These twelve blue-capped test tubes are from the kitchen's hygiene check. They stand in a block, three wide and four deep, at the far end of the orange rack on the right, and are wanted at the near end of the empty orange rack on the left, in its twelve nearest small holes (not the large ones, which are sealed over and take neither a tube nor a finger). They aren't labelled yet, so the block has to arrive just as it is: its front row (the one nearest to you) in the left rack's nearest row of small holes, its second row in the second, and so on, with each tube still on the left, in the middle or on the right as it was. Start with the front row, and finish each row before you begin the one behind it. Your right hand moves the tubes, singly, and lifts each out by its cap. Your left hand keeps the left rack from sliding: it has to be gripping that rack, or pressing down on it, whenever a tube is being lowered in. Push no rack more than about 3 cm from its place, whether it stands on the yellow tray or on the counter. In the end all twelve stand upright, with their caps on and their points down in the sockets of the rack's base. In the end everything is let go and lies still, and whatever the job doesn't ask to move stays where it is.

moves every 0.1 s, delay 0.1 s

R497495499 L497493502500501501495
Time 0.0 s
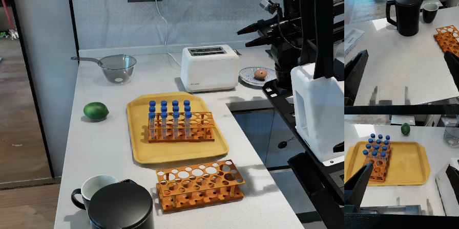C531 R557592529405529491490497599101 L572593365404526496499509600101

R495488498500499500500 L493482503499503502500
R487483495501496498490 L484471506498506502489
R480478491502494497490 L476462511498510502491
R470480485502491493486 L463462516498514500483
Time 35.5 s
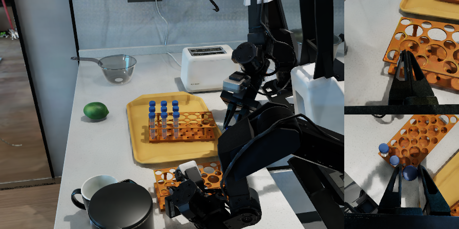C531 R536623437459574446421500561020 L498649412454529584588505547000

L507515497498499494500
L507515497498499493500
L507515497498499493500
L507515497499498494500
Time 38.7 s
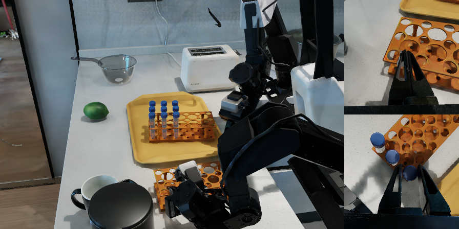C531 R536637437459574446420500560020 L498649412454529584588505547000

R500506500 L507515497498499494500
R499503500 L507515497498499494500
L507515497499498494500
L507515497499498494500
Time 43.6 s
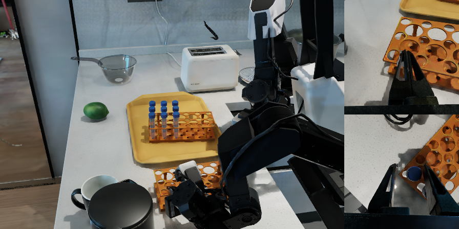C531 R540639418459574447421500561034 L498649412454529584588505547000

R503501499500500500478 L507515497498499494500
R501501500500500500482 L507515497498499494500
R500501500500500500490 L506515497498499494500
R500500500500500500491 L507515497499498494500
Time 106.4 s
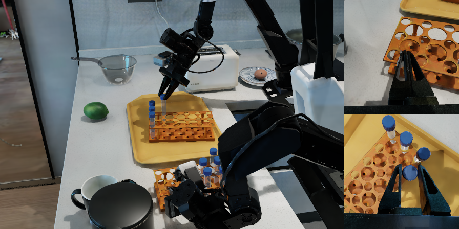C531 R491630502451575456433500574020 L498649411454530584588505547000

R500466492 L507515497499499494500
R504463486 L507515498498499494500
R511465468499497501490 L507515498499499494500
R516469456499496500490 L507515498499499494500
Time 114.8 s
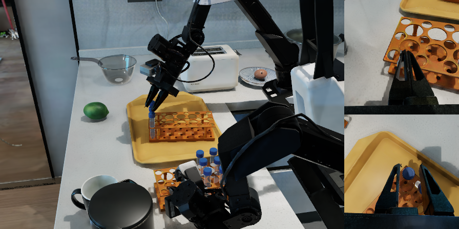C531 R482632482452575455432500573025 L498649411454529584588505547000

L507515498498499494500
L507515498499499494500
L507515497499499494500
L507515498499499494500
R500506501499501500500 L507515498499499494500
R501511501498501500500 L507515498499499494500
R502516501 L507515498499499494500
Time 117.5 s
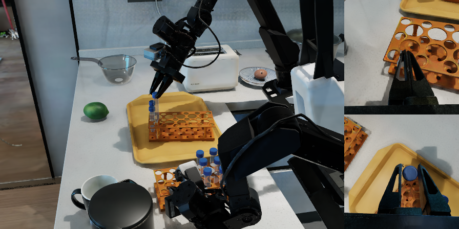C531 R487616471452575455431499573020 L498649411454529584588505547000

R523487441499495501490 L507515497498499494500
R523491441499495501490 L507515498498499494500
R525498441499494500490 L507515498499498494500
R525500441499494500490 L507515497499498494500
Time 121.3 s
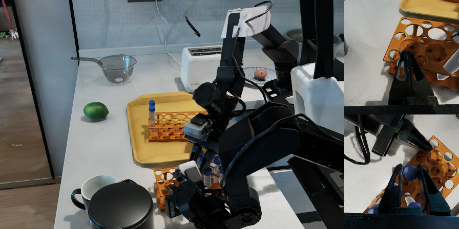C531 R512639412459575447421500561020 L498649411454529584588505547000

L507514498499499494500
L507515498499499494500
L507515498499499494500
L507515498499499494500
L507515498499499494500
L507515498499499494500
R500500500500500501514 L507515498499499494500
R500500500500500501505 L507515497499499494500
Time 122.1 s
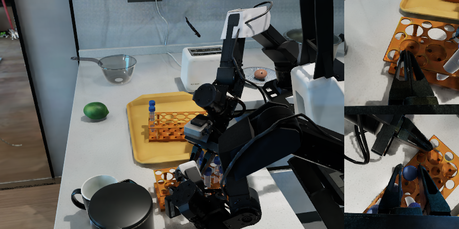C531 R512638412459574447420499561023 L498649411454529584588505547000

L507515498499499494500
L507515498499499494500
L507515498499499494500
L507515498499499494500
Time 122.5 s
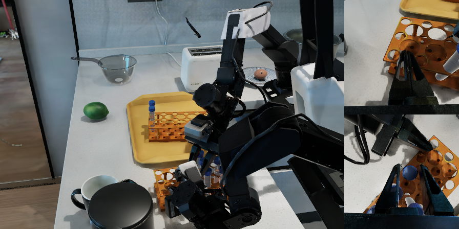C531 R512639412459574447420499561025 L498649411454529584588505547000

L507515498499499494500
R499493499 L507515498499499494500
R499485498 L507515498499499494500
R500479499 L507515498499499494500
R497472498 L507515497499499494500
R496469507 L507515497499499494500
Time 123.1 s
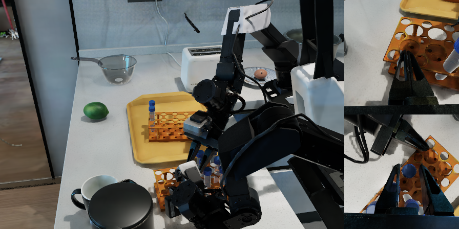C531 R512634413459575448420498561025 L498649411454529584588505547000

R493469517499501500500 L507515498499499494500
R486473535499503500500 L507515498499499494500
R482482549500504499500 L507515498499499494500
R476491562500505499500 L507515498499499494500
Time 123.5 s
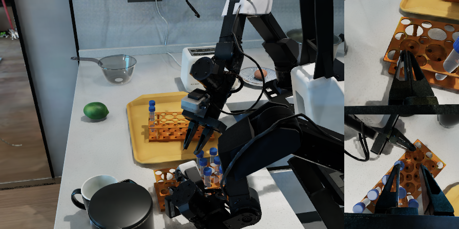C531 R509624421458575448421499562025 L498649411454529584588505547000

R474494566500505500500 L507515498499499494500
R473497569500505500500 L507515498499499494500
R474498569500505499500 L507515498499499494500
R474499569500506499500 L507515497499499494500
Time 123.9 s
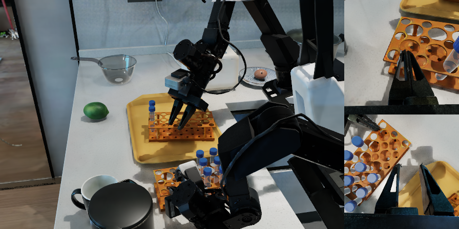C531 R499623448457575450425500566025 L498649411454529584588505547000

R474499568500506500500 L507515498499499494500
R474501568500506500500 L507515498499499494500
R474502569500506500500 L507515498499499494500
R476506562500505500500 L507515497499499494500
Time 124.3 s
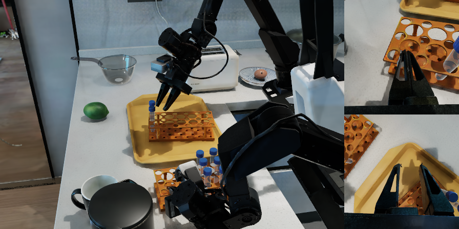C531 R490623470454575452428501569025 L498649411454529584588505547000

R479509555501505500500 L507515498499499494500
R485513540501504499500 L507515498499499494500
R489516530500503499500 L507515497499499494500
R494517516 L507516498499499494500
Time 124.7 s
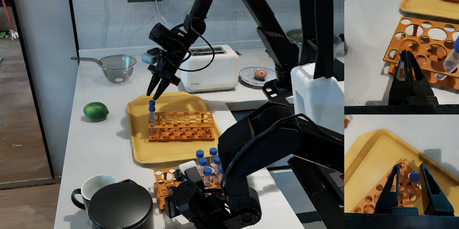C531 R482627489452575455432500573025 L498649411454529584588505547000

R497516507 L507516498499499494500
R500512501 L507515497498499494500
R501509500 L507515497498499494500
R501504500 L507515498499498494500
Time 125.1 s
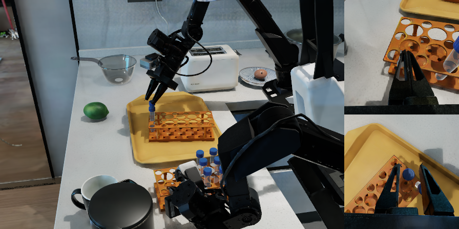C531 R481631491451575455432500574025 L498649411454529584588505547000

L507515498499498494500
L507515497498499494500
L507515497498499494500
L507515498499499494500
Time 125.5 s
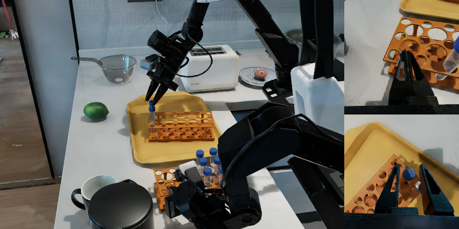C531 R481632491452575455432500573025 L498649411454529584588505547000

L507515498499499494500
L507515498499499494500
L507515497499499494500
R500507502 L507515497499499494500
R500513503500501500500 L507515498499499494500
R501517503 L507515498499499494500
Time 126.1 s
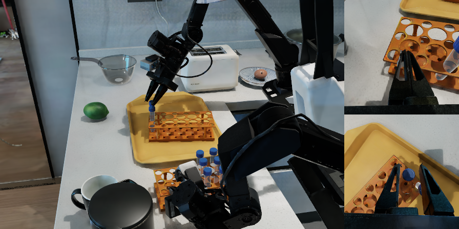C531 R481634492451575455432500574025 L498649411454529584588505547000

R502516501 L507515498499499494500
R501511501 L507515498498499494500
R500508501 L507515498498499494500
R499504501500501500486 L507515497499498494500
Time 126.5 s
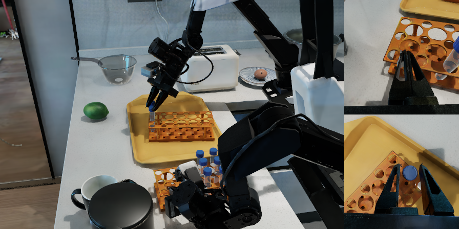C531 R482638492451575455432500574025 L498649411454529584588505547000

R500501500500501500486 L507515498499498494500
R500500500500500500491 L507515498498499494500
R500500500500500500491 L507515498498499494500
R500500500500501500491 L507515498499499494500
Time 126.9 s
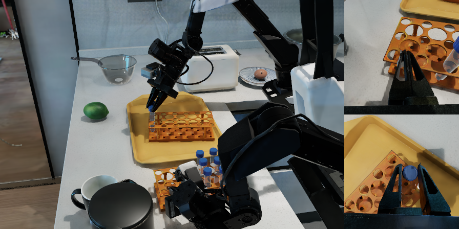C531 R481639492451575455432500574020 L498649411454529584588505547000

R499492499 L507515498499499494500
R497484498500500501490 L507515498499499494500
R497477498 L507515498499499494500
R496472498 L507515498499499494500
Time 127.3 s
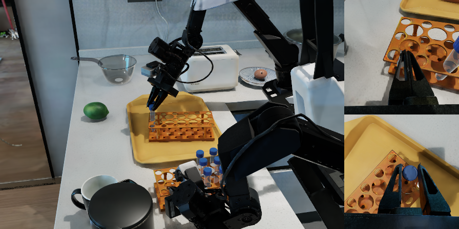C531 R482636492452575455433500574020 L498649411454529584588505547000

R496470499 L507515498498499494500
R496469500 L507515497498499494500
R500465493 L507515498499499494500
R504462485500499501490 L507515498499499494500
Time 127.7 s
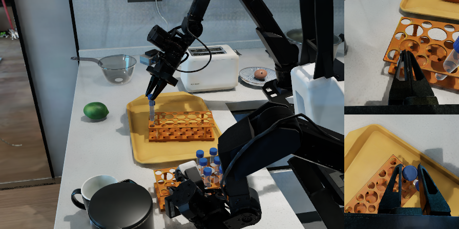C531 R481625492451576456433500575020 L498649411454529584588505547000

R512465468500497501490 L507514498499499494500
R517470457499496501490 L507514498499499494500
R522477446499495500490 L507515498499499494500
R522482443499495500490 L507515497499499494500
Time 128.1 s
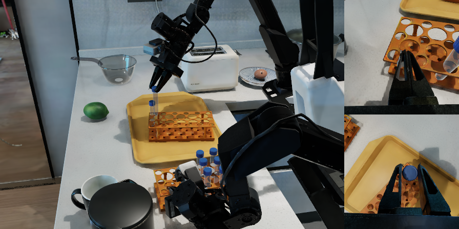C531 R486616481452576455431500573020 L498649411454529584588505547000

R522487440499494501490 L507514497498499494500
R522492441499495501490 L507514498499499494500
R523496441499495500490 L507515498499499494500
R524500441499494500490 L507515497499499494500
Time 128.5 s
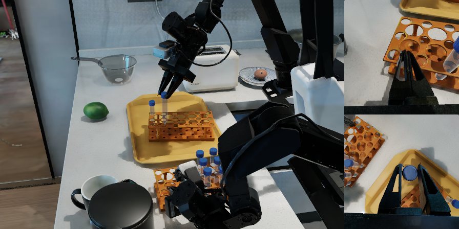C531 R495611457454575452427499569020 L498649411454530584588505547000

R524501440499494500490 L507515498499499494500
R524502440499495500490 L507515498499499494500
R523506443499495500490 L507515498499499494500
R522508446499495500490 L507515498499499494500
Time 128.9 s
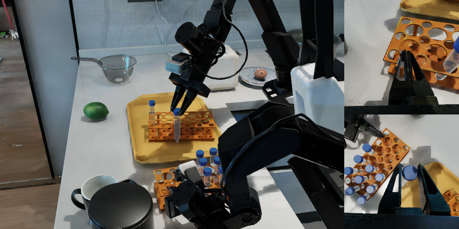C531 R503612438457575449424500565020 L498649411454530584588505547000

R518512457500496500490 L507515498499499494500
R514515465 L507515498499499494500
R507517481 L507515498499499494500
R503519491 L507515497499499494500
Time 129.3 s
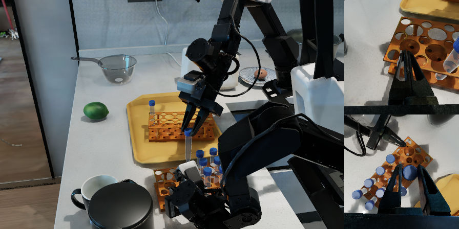C531 R509617424460575448421500561020 L498649411454530584588505547000

R501515498 L507515498499499494500
R501511500 L507515498499499494500
R501507500 L507515498499499494500
R500504499 L507515498499499494500
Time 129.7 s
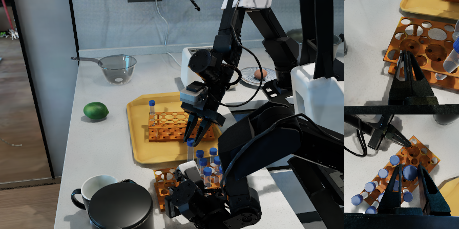C531 R510622422459575447421500561020 L498649411454530584588505547000

R500503500 L507515498499499494500
L507515498499499495500
L507515498499499494500
L507515497498499494500
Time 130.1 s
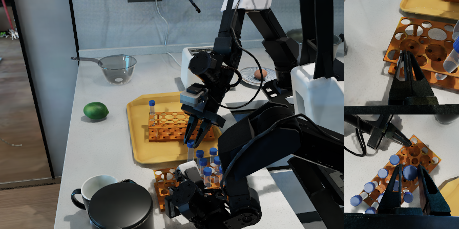C531 R510623422459575447421500561020 L498649411454529584588505547000

L507515497498499494500
L507515498499498494500
L507515498499498494500
L507515498498499494500
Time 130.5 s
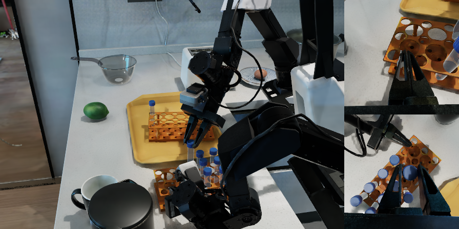C531 R510623422459575447421500561020 L498649411454529584588505547000

L507515498498499494500
L507515498499499494500
L507515498499499494500
L507515498499499494500
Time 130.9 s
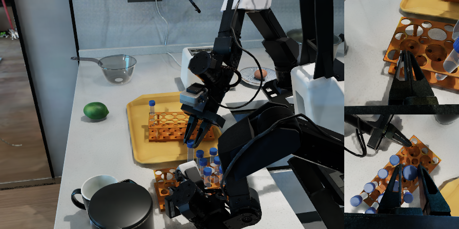C531 R510623422459574447421500561020 L498649411454529584588505547000

R500502499 L507515498499499494500
R501505499501499501490 L507515498498499494500
R501510500 L507515497498499494500
R501513501 L507515497499499494500
R501516501 L507514498499499494500
R501518500 L507515498499499494500
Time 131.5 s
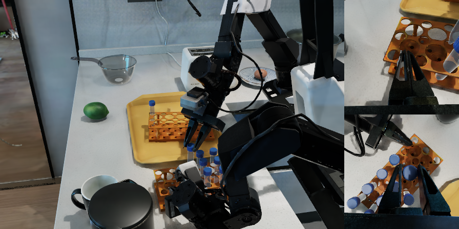C531 R510627421459574447421499561020 L498649411454529584588505547000

R501521500 L507514497499499494500
R501522501 L507514498499499494500
R500521501 L507514498499499494500
R500519500 L507514498499499494500
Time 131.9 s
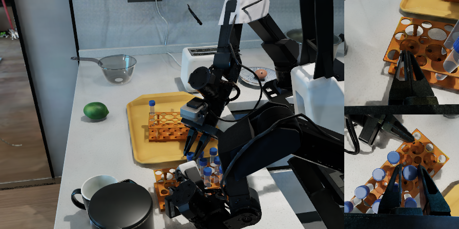C531 R510634421459574447421499561020 L498649411454529584588505547000

R500515500 L507515498499499494500
R500512500 L507514497498499494500
R500506500 L507514497498499494500
R500503500 L507514498499499494500
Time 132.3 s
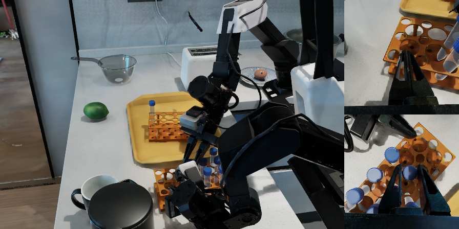C531 R510639421459575447421499561020 L498649411454530584588505547000

L507515498499499494500
L507515498499499494500
L507515498499499494500
L507515497499499494500
L507515498499499494500
L507515498499499494500
R500500500499500500514 L507515498499499494500
R500500500499500500505 L507515498499499495500
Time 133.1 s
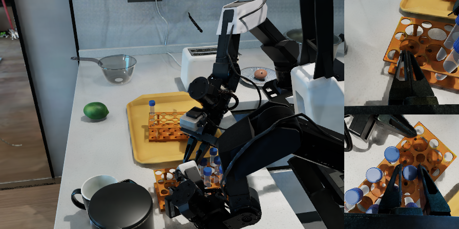C531 R510639421459574447420499560022 L498649411454530584588505547000

L507515497499499495500
L507515498499499494500
L507515498498499494500
L507515498498499494500
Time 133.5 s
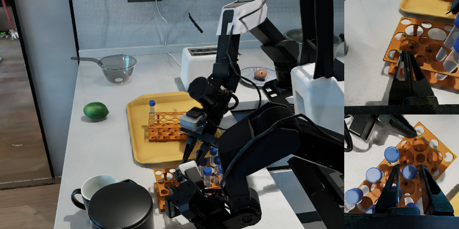C531 R510639421459574447420499560025 L498649411454529584588505547000

L507515498499498494500
R500492499 L507515497499498494500
R500485498500500501500 L507515498498499494500
R499478498 L507515498498499494500
R498473498 L507515498499499493500
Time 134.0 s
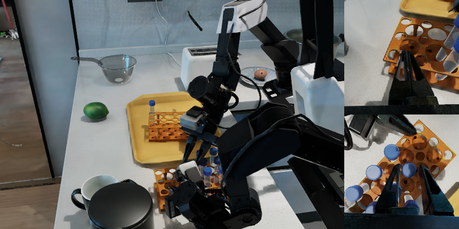C531 R510638422460575448420499560025 L498649411454529584588505547000

R496469507 L507515498499499494500
R494468517499501501500 L507515497499499494500
R487473534499503500500 L507515498498499494500
R483481549500504499500 L507515498498499494500
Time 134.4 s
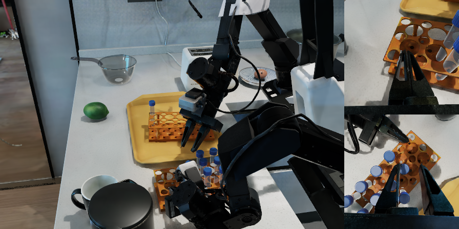C531 R508626425459574447421499561025 L498649411454529584588505547000

R478491563501505499500 L507515498499499494500
R476494567501505500500 L507515498499499494500
R475497569501506500500 L507515497499499494500
R475498569500506500500 L507514497499499494500
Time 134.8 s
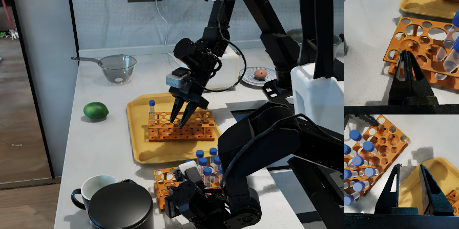C531 R499623451457575449424500565025 L498649411454529584588505547000

R475499569500506500500 L507514498499499494500
R475500569501506500500 L507515498499499494500
R475501570501506500500 L507514497499499494500
R475502570501506500500 L507514498499499494500
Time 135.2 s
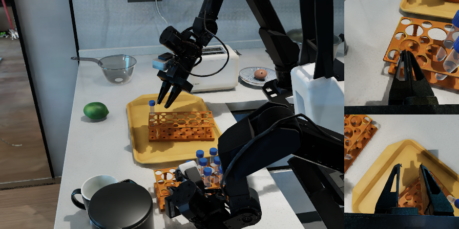C531 R491623473454574451427501569025 L498649411454529584588505547000

R478507563501505500500 L507514498499499494500
R481510555500505499500 L507514498498499494500
R486513540500504499500 L507514498498499494500
R489517530501503499500 L507514498499499494500
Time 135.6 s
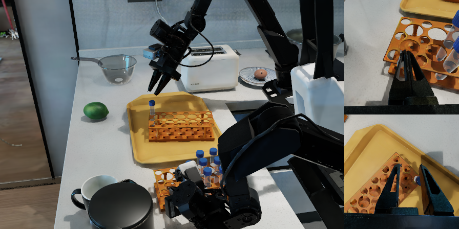C531 R482626498452575454432501573025 L498649411454530584588505547000

R494517515 L507514498499499494500
R497515506 L507514498499499494500
R499511501 L507515498499499494500
R500508500 L507515498499499494500
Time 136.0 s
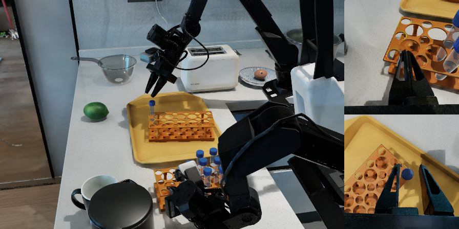C531 R481630501451575455433501574025 L498649411454530584588505547000

R500504500 L507515498499499494500
L507514498499499494500
L507514498499499494500
L507515498499499495500
L507515498499499495500
L507515497499499494500
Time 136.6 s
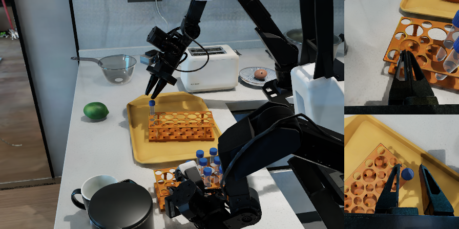C531 R480632501452575455433501574025 L498649411454529584588505547000

L507515498498499494500
L507514498498499494500
R501507500501501501500 L507514497499498494500
R503513501 L507515498499499494500
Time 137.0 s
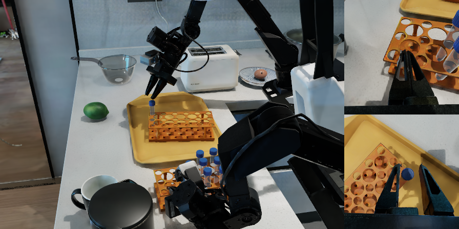C531 R480632501450574455433500574025 L498649411454529584588505547000

R504517501 L507515498499499494500
R502516501 L507515498499499494500
R500511500 L507515498499499494500
R500508500 L507515497498499494500
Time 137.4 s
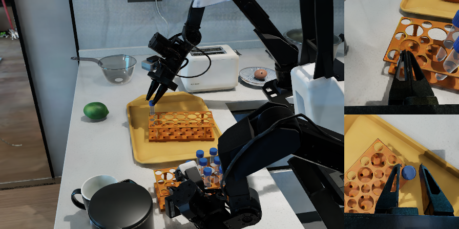C531 R481637501451575456433500574025 L498649411454529584588505547000

R500504500500500500486 L507515498498499494500
R500502500500500500486 L507515498499499494500
R500500500500500500491 L507515498499499494500
R500500499500500500491 L507515498499499494500
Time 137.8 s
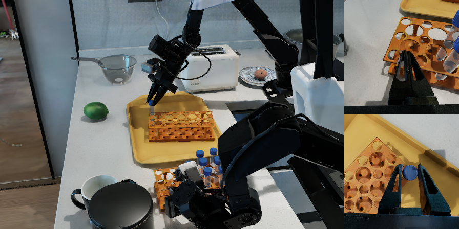C531 R481639501451575456433500574020 L498649411454529584588505547000

R501501499500500500491 L507515497499499494500
R499492499 L507515497499499494500
R497484499500501501490 L507515498499499494500
R497478499 L507515498499499494500
R496473500 L507515498499499494500
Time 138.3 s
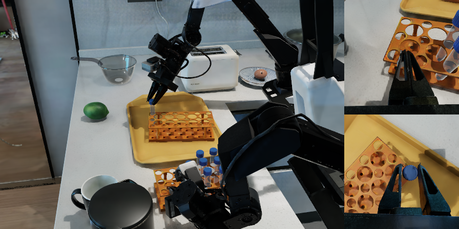C531 R481637502451575456433500574020 L498649411454529584588505547000

R496469500 L507515497499499494500
R497468500 L507515498499499494500
R500465493 L507515498499499494500
R504462486500499501490 L507515497499499494500
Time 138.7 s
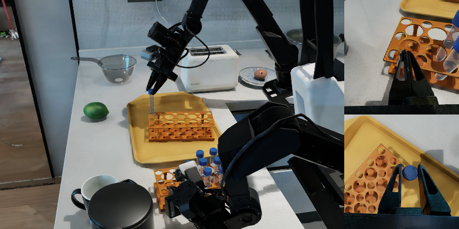C531 R481625502450575457434499575020 L498649411454529584588505547000

R511465468499497501490 L507515497499499494500
R516469456499496501490 L507515498499499494500
R520477446499495500490 L507515498498499494500
R520481443499495500490 L507514497499499494500
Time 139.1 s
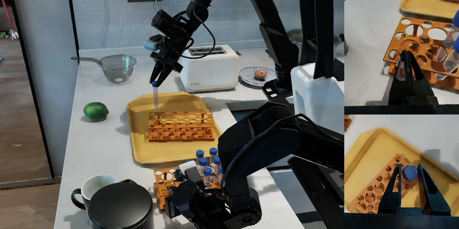C531 R487615488452576455431499573020 L498649411454529584588505547000

R520487441499494501490 L507514498499499494500
R521491441499495501490 L507514498499499494500
R521495441499495501490 L507514498499499494500
R521497440498494500490 L507514497499499494500
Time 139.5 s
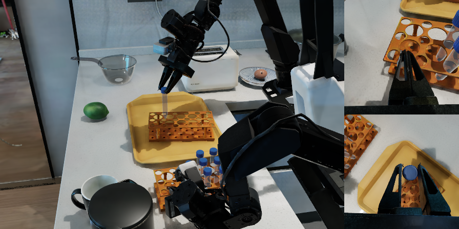C531 R494612469454576453428499569020 L498649411454529584588505547000

R521501440499494500490 L507514498499499494500
R521502441499495500490 L507514498499499494500
R521505443499495500490 L507514497499499494500
R520507445499495500490 L507514497498499494500
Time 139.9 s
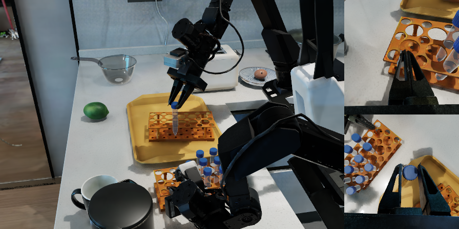C531 R502613445457575449423499564020 L498649411454529584588505547000

R516512456499496500490 L507514498498499494500
R513515465 L507514498499499494500
R507517482 L507514498499499494500
R502517492 L507514498499499494500
